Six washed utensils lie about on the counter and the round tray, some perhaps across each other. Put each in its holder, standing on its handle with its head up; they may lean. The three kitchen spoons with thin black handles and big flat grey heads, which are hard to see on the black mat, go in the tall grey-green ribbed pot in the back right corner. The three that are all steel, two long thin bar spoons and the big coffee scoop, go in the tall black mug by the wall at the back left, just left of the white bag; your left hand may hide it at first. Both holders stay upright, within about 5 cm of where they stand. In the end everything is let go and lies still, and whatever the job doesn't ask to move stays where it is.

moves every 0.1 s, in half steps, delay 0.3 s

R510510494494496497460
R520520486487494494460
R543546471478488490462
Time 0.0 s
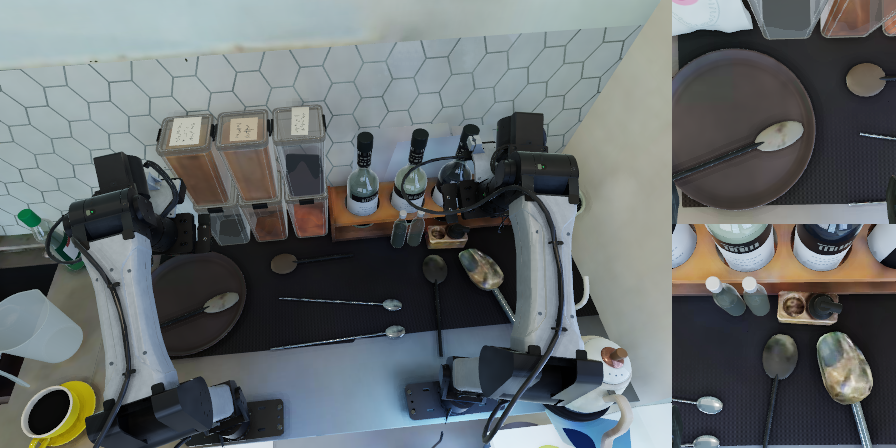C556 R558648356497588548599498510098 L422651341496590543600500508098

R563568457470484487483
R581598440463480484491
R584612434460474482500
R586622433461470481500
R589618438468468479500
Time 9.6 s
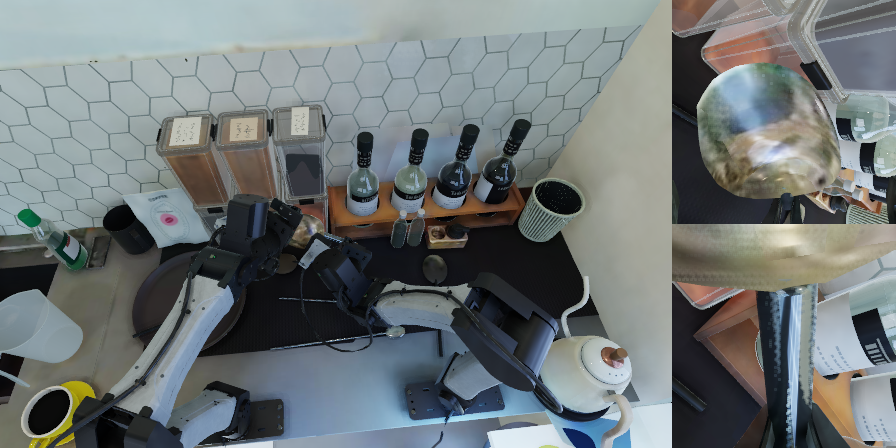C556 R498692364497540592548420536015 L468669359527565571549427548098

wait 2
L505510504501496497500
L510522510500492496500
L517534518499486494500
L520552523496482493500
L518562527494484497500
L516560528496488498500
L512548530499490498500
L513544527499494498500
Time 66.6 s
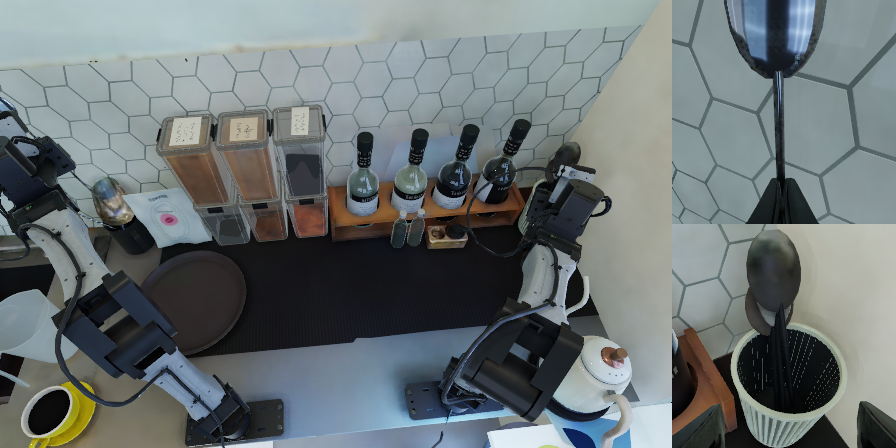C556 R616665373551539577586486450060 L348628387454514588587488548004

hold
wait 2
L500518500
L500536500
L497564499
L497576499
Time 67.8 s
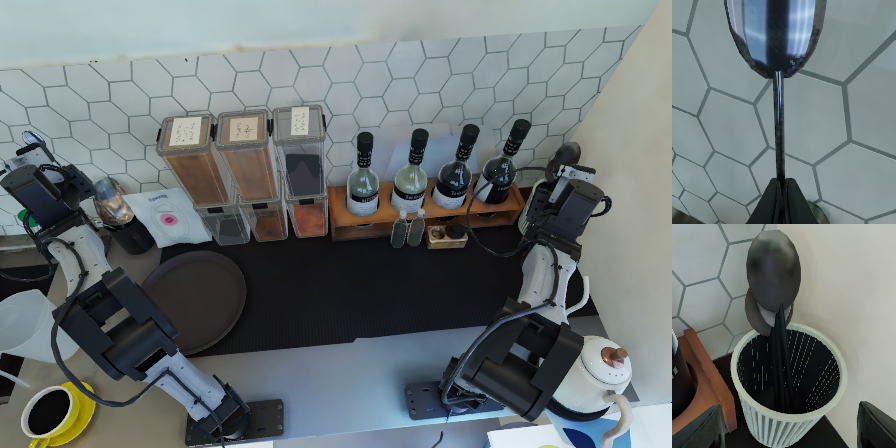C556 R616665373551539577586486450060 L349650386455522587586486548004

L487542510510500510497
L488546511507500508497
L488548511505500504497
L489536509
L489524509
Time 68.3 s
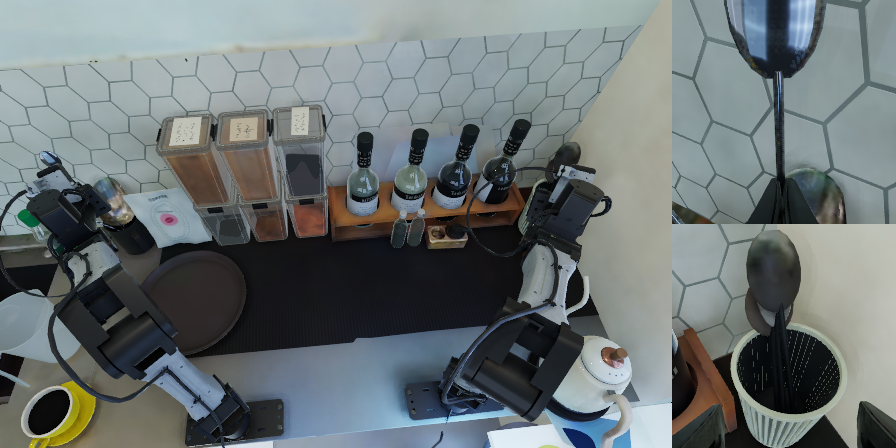C556 R616665373551539577586486450060 L350660385454517587587488548004

L491516508
L491514508
L491518508
L491520508
L492520507
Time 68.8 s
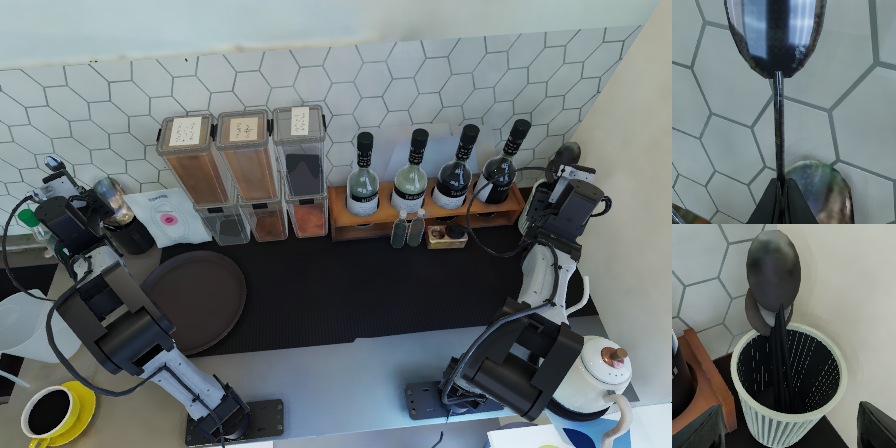C556 R616665373551539577586486450060 L349663385454514588587488548004

L496510505
hold
L498492501
L500494500
L500494500
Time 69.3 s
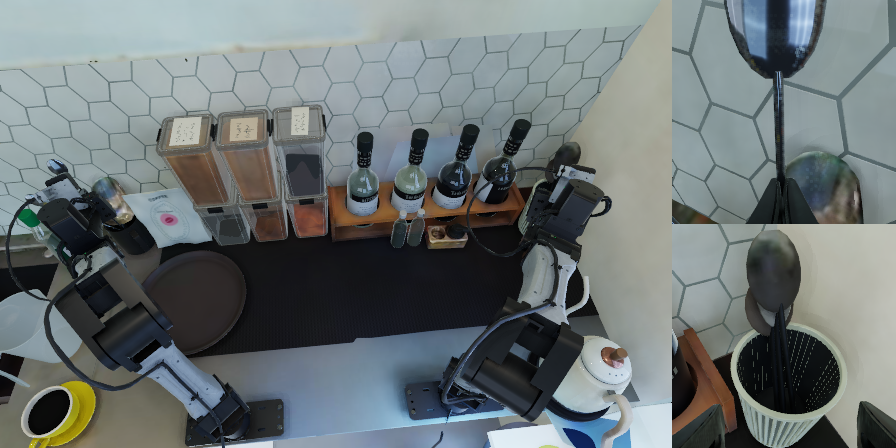C556 R616665373551539577586486450060 L348666386454515587587488548004

L500496500
L500496500
L500496500
L500496500
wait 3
L500498500500500500525
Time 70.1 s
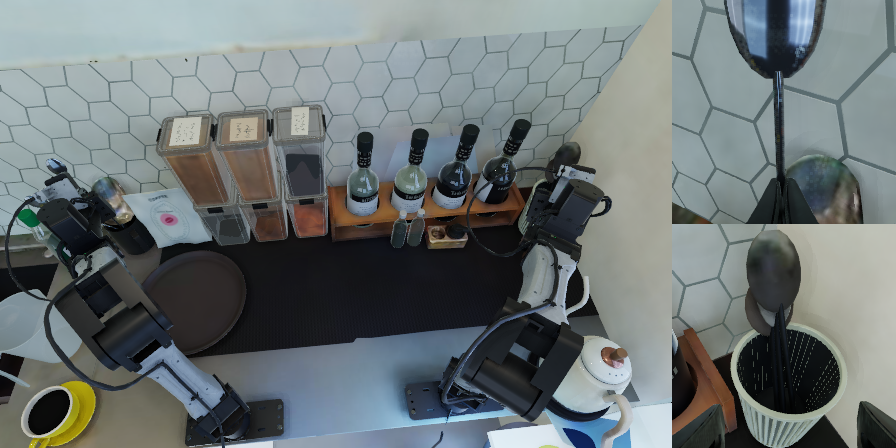C556 R616665373551539577586486450060 L348666386454514587587488548004

L500498500500500500525
L500500500500500500518
L500504500
L500506500
L500506500
L512496484
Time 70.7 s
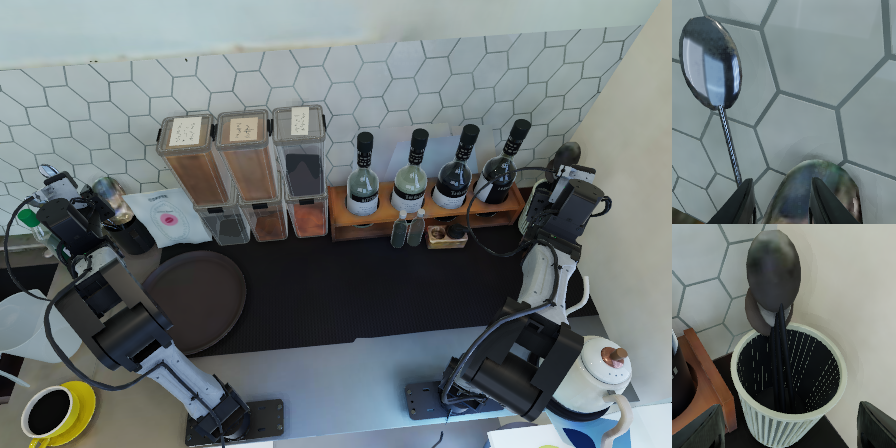C556 R616665373551539577586486450060 L348665386454513588587489548027

L522488469
L544470436489500493500
L563446409481500488500
L576428395471502482533
L581434392462502478533
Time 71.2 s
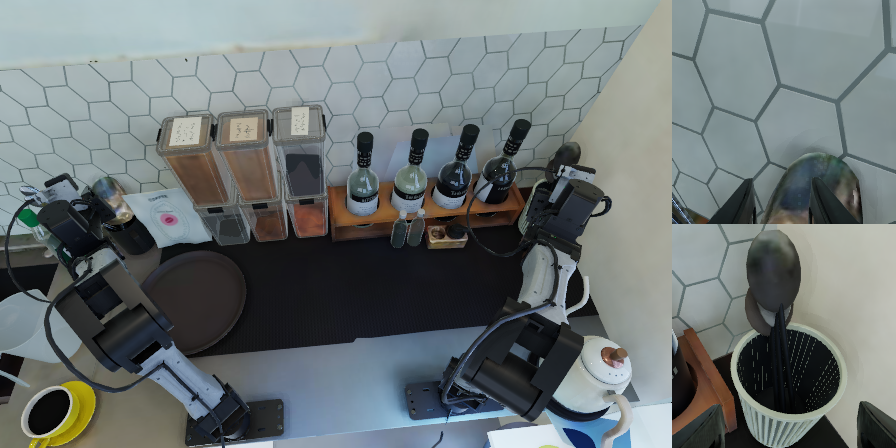C556 R616665373551539577586486450060 L350666383454516587587488548027

L567478411460502474518
L554510433463504475500
L536536459472504479500
L526542476478504482500
L518524487488502491500
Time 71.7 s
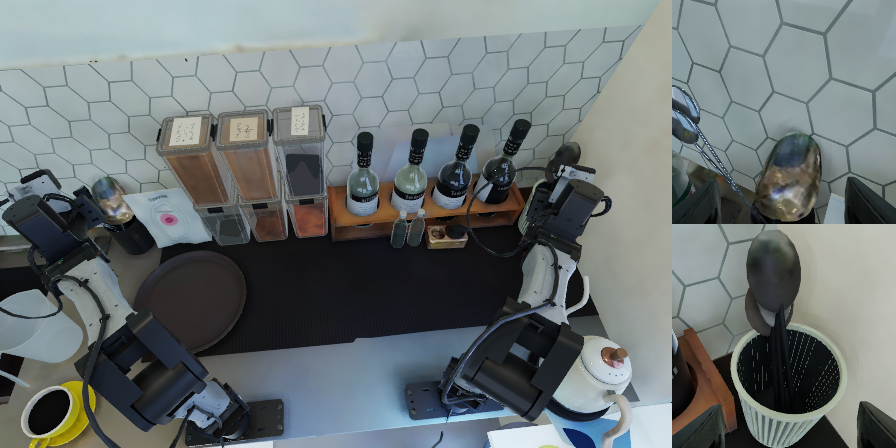C556 R616665373551539577586486450060 L360647366454527585586488550059

L513506490494502497500
L510498494
L509496495
L509492495
L507490496
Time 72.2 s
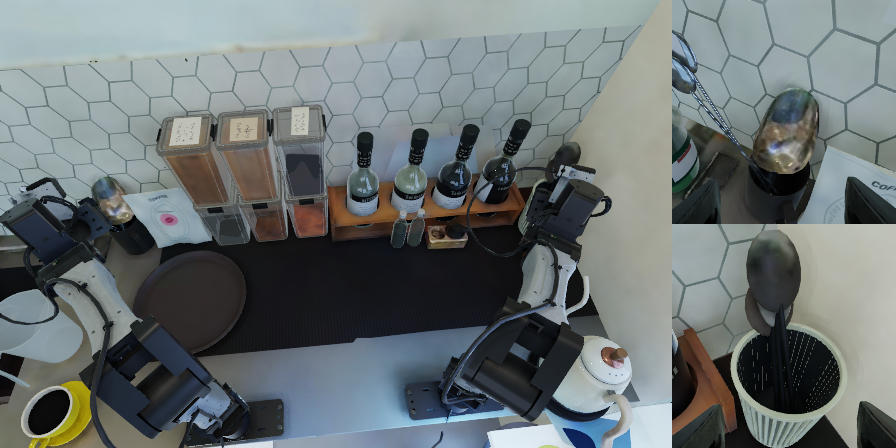C556 R616665373551539577586486450060 L363653363457539582585485551059

L503490498
L503494501
hold
hold
hold
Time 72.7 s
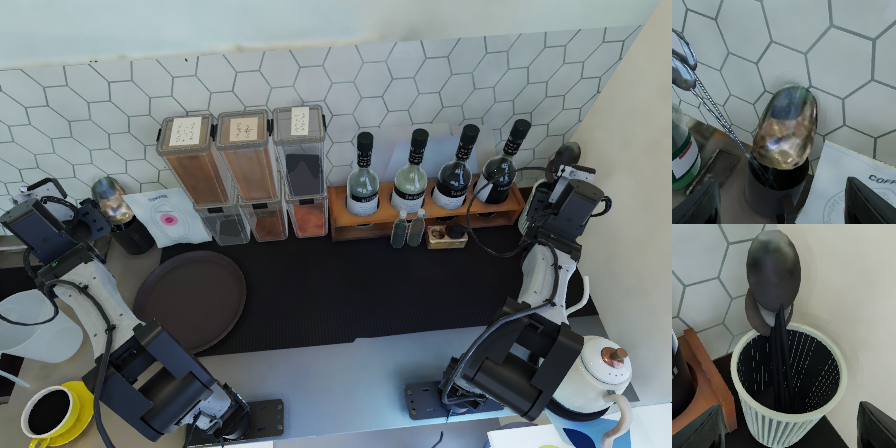C556 R616665373551539577586486450060 L364652362458539582585486551059

hold
hold
hold
hold
hold
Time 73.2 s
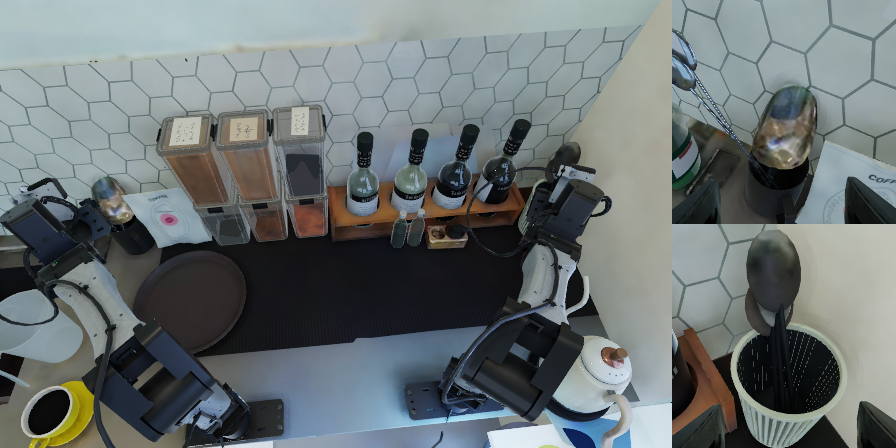C556 R616665373551539577586486450060 L364652362458539582585486551059

hold
hold
hold
hold
hold
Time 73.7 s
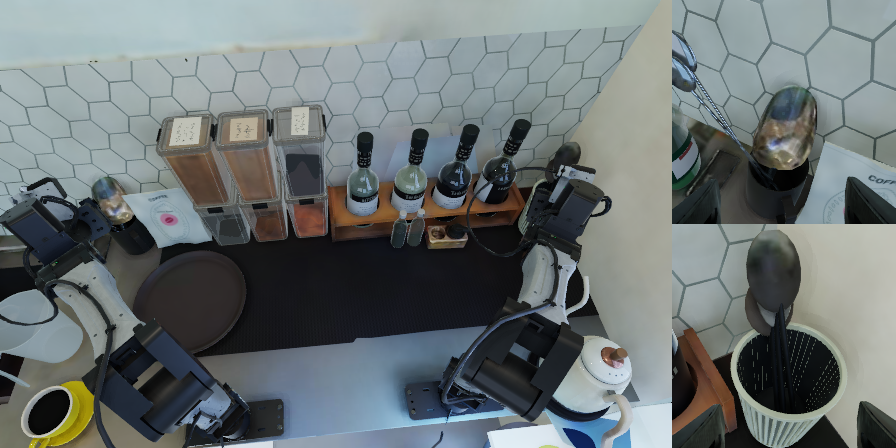C556 R616665373551539577586486450060 L364652362458539582585486551059

done
